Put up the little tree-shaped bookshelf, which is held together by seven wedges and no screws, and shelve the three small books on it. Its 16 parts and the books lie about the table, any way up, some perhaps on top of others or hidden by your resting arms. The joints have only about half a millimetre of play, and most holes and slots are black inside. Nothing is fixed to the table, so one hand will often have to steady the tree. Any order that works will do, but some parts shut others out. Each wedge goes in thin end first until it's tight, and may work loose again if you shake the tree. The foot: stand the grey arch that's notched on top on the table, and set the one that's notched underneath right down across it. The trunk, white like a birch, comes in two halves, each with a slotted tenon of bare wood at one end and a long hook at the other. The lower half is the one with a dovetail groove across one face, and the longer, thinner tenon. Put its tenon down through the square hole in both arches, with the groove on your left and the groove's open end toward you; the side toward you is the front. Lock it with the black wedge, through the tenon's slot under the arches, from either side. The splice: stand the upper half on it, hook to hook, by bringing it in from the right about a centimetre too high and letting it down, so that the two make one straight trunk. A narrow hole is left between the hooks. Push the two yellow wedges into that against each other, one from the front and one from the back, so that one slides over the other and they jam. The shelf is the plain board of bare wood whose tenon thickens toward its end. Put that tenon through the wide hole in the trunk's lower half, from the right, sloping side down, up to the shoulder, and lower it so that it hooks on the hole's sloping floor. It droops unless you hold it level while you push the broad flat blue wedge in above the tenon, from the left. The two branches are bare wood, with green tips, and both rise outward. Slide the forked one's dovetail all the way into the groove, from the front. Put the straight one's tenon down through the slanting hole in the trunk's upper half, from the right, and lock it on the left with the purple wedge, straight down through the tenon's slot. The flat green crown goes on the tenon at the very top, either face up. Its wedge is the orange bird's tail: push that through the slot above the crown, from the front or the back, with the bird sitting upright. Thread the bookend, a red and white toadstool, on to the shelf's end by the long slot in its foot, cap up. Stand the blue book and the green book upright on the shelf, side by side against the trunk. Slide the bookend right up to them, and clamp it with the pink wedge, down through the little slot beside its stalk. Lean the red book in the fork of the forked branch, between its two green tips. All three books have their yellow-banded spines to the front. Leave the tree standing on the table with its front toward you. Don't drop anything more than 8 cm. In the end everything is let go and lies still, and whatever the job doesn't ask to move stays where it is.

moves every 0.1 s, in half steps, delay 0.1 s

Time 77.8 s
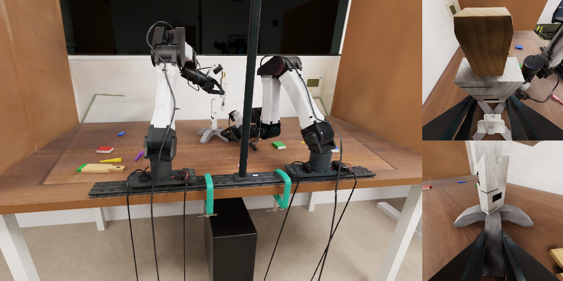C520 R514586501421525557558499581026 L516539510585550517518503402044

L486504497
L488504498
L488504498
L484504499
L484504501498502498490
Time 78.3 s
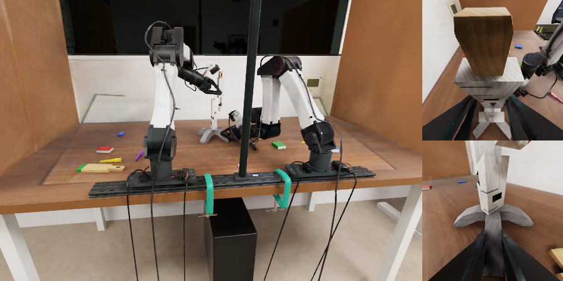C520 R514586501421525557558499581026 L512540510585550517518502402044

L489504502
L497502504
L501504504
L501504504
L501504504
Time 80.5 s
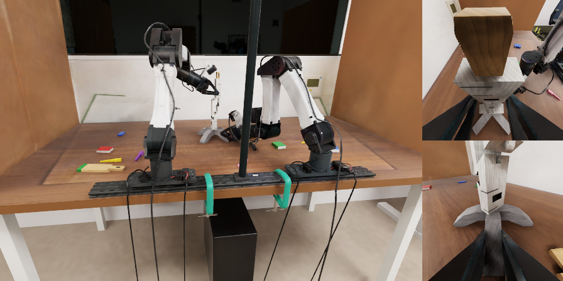C520 R514586501421525557558499581026 L510540509586549515517501401044

L488500500
L488500500
L488500500
L488500500
L490500500
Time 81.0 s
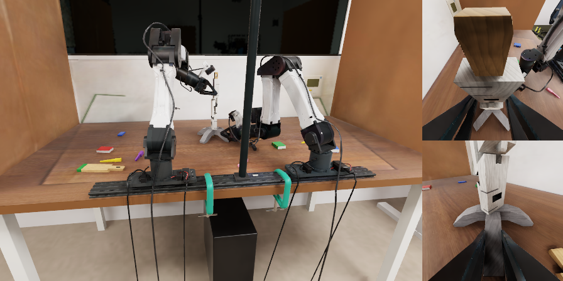C520 R514586501421525557558499581026 L508540509585550515517501402044

L490500500
L490500498
L492498498
L496498501
hold
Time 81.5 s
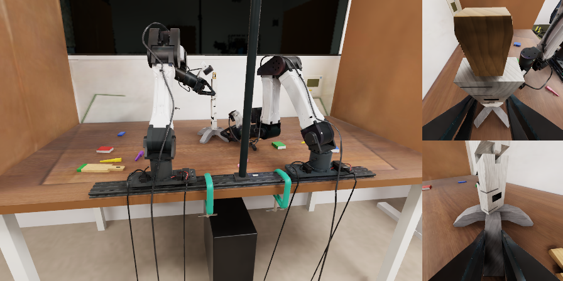C520 R514586501421525557558499581026 L506540508585550516517501402044

hold
hold
hold
L496502499500502498490
L494504499501502496490
L494504501
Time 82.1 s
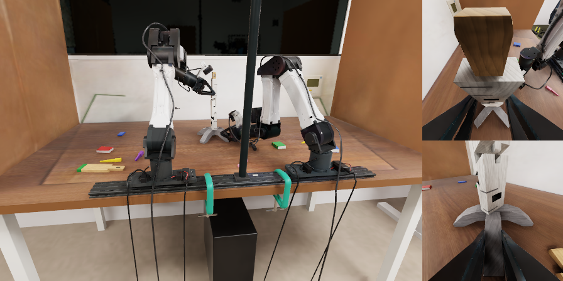C520 R514586501421525557558499581026 L505540509586549515517501401044

L496502499
hold
hold
hold
hold
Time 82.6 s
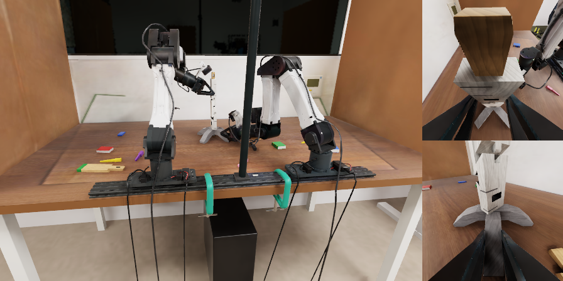C520 R514586501421525557558499581026 L505540509586548515516502401044

hold
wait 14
L498502500
L498504500500500498490
L496506499
L496506501501500496490
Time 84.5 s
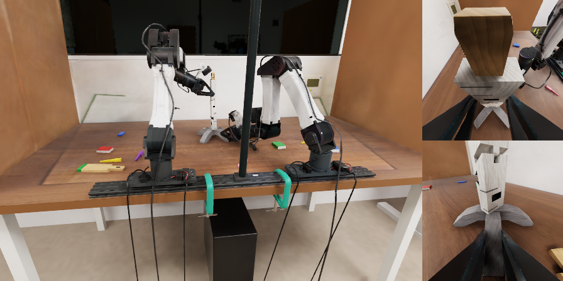C520 R514586501421525557558499581026 L505541508587548515516501401044

L498504502
L500502502502500498490
L499506504502498502490
L497510506497496504490
L496512499495496505490
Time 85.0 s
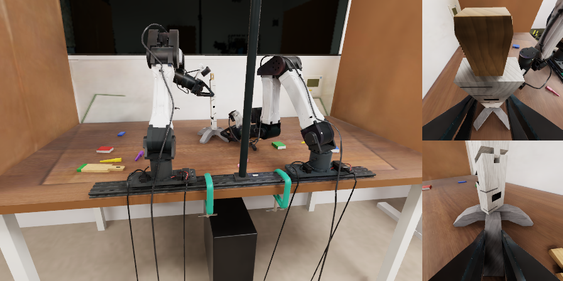C520 R514586501421525557558499581026 L504541508588546515516501401044

L495512495493496507490
L497508493495498505490
L502504492498500502490
L505502497502502500490
L508500500504502501490
L506504501499500504490
L504506503497496506490
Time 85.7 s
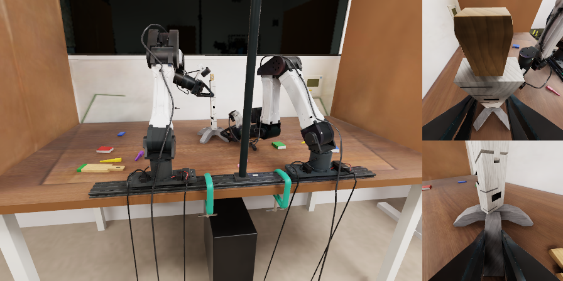C520 R514586501421525557558499581026 L504542508588545515516502401044

L502508500493496507490
L501512494490496508490
L505506497495498505490
L506502503502500502490
L506504501
L506504499
L506504499
L506504499
L506504499
L506504499
